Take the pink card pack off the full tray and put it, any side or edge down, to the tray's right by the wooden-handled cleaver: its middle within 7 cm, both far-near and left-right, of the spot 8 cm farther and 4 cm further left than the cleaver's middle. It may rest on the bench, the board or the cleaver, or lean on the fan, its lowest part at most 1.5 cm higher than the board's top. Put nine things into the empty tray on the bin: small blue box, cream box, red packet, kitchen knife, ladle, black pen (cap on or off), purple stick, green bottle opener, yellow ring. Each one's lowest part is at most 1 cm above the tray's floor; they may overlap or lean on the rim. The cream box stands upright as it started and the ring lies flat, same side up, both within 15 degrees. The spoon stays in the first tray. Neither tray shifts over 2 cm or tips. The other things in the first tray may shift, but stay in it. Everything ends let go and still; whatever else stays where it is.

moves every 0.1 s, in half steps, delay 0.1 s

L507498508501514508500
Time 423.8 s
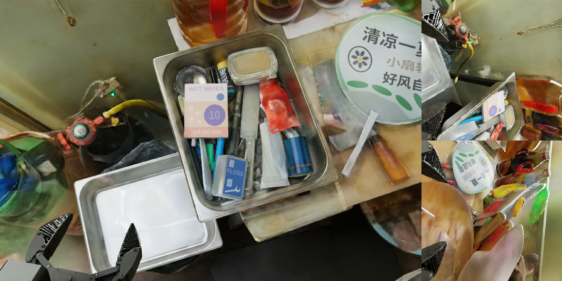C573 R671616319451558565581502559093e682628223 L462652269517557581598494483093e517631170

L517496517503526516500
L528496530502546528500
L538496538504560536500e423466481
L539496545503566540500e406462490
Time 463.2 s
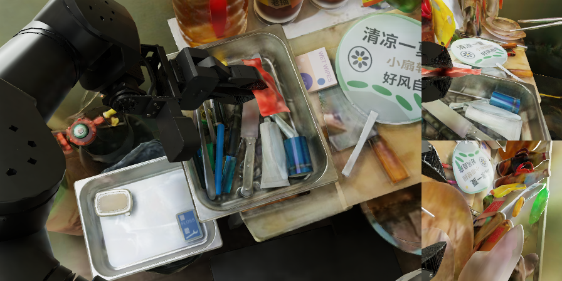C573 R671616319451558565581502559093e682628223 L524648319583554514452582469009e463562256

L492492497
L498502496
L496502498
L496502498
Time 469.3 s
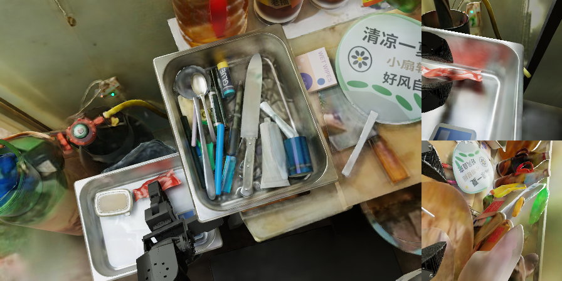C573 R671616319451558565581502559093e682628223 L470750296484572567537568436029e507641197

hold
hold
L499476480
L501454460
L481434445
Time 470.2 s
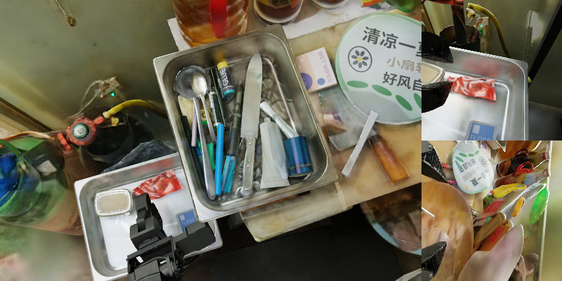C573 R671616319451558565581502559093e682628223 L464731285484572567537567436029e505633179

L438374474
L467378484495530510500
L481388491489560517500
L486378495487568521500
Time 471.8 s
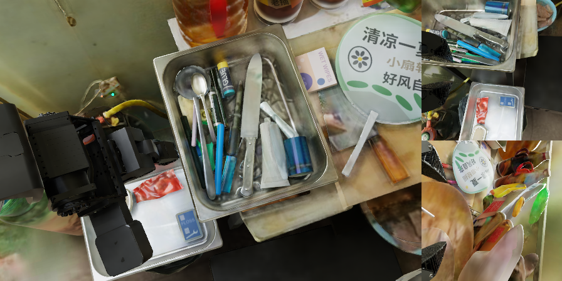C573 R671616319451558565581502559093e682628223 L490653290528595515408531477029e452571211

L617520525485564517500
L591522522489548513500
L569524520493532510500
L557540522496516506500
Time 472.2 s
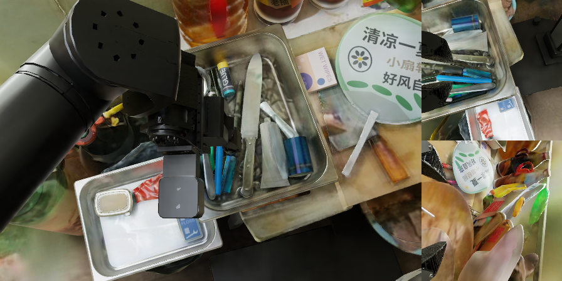C573 R671616319451558565581502559093e682628223 L509657295522598499403522508029e455561238

L555550524498506502500
L543556517e519524545
L533552514
L520530507
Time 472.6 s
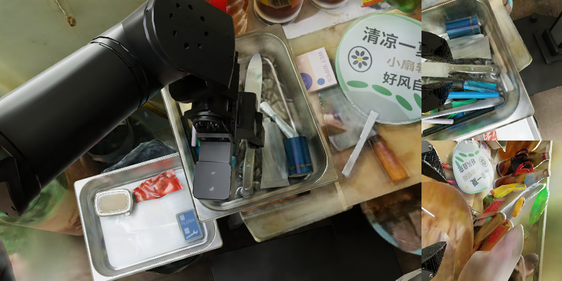C573 R671616319451558565581502559093e682628223 L517667299521598498403521510029e459562249

L508510503
hold
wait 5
L504520498
L510540495
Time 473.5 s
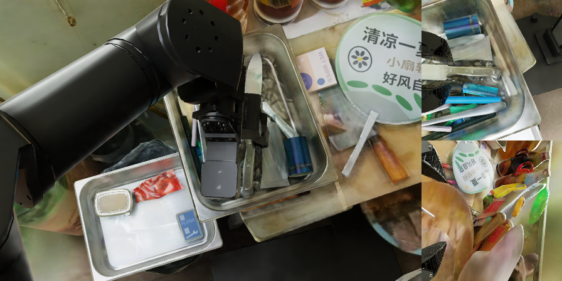C573 R671616319451558565581502559093e682628223 L519669300521598498403521510029e460564251

L511546491
L511544491
L506534492
L505528492
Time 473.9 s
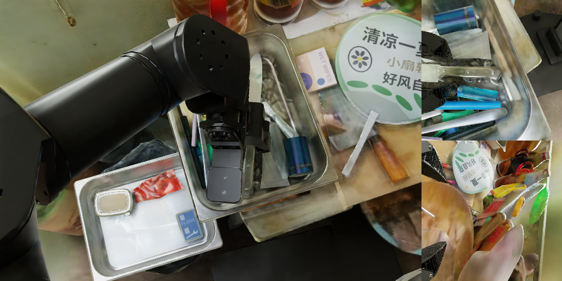C573 R671616319451558565581502559093e682628223 L521676299521598498403521510029e461567253

L500516496
L500506496
hold
hold
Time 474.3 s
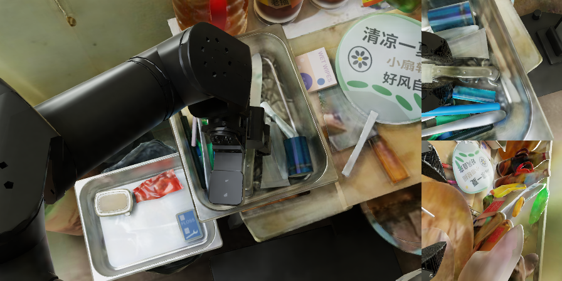C573 R671616319451558565581502559093e682628223 L521679299521598498403521510029e462568254

hold
hold
hold
hold
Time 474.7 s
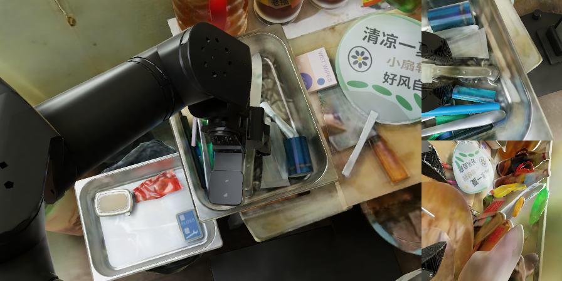C573 R671616319451558565581502559093e682628223 L521679299521598498403521510029e462569254

hold
L500500500500500500471
L500500500500500500471
L500500500500500500477
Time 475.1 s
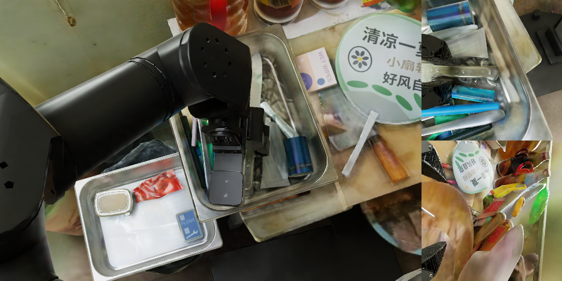C573 R671616319451558565581502559093e682628223 L521679299521598498403521510023e462568254

L500500500500500500477
L500500500500500500477
L500478500
L498458500
L494438496
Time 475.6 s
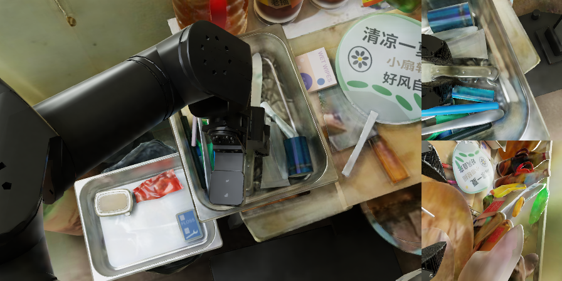C573 R671616319451558565581502559093e682628223 L521676298521598497403521510023e461567252

L488430493
L483416487
L479406483
L483422487
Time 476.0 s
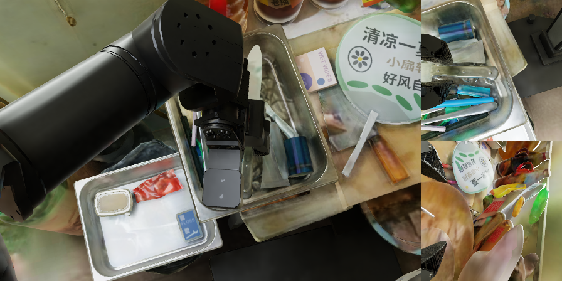C573 R671616319451558565581502559093e682628223 L518663295520598496403521510023e458562247

L487442491
L492470495
L496488500
hold
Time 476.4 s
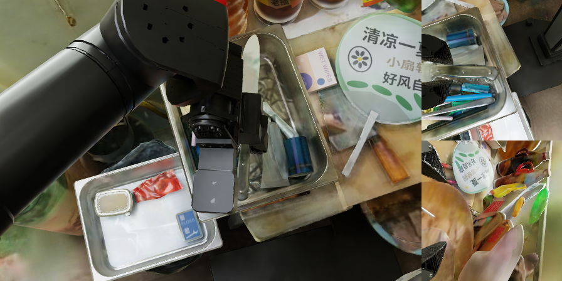C573 R671616319451558565581502559093e682628223 L516653293521598497403521510023e456559241

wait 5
L473500488500502500490
L445498478
L406498468502502502490
L381496456502504502490
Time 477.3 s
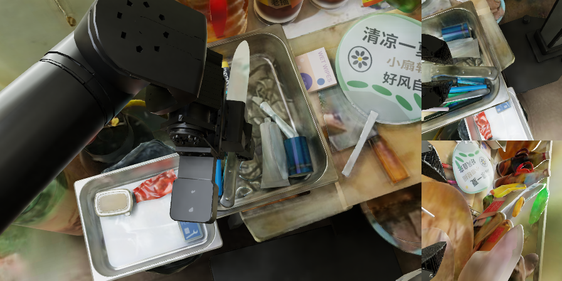C573 R671616319451558565581502559093e682628223 L506653288520598497403520514023e454561234

L369496452
L371494456502500502490
L371500456502502502490
L373504454504504502490
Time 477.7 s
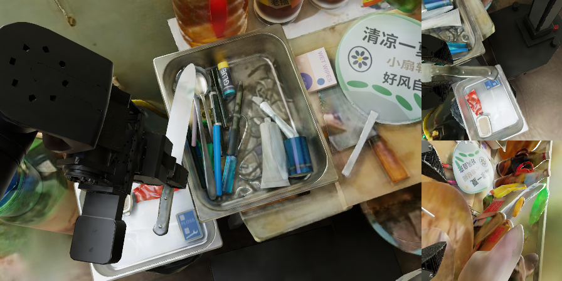C573 R671616319451558565581502559093e682628223 L479653277518598496403518517023e451566218

L385536455502504502490
L401564454502506500490
L435606458500508500490
L458638461500508500490e502528476
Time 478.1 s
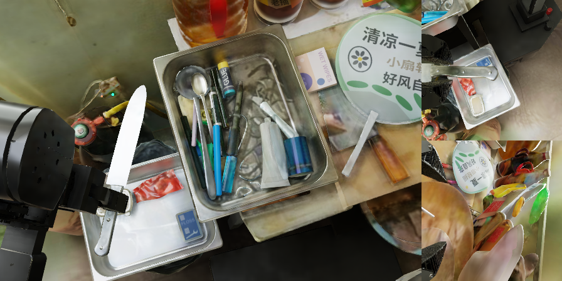C573 R671616319451558565581502559093e682628223 L458664272516599499404515521023e450571209

L489650459494508500490
L498646474496506502490
L495646480496518502490
L498646476496530502490
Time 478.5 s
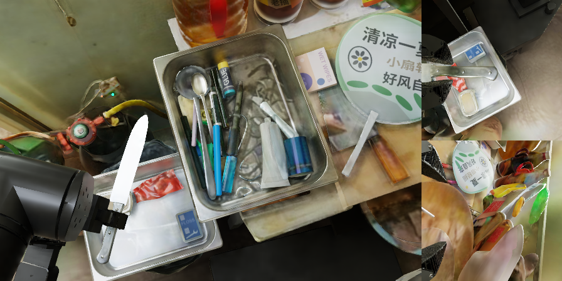C573 R671616319451558565581502559093e682628223 L457693268515599498405515529023e451575214

L495646480496536502490
L497648480496538502490
L493642482496536504490e529558608
L495636480496534502490e540572597
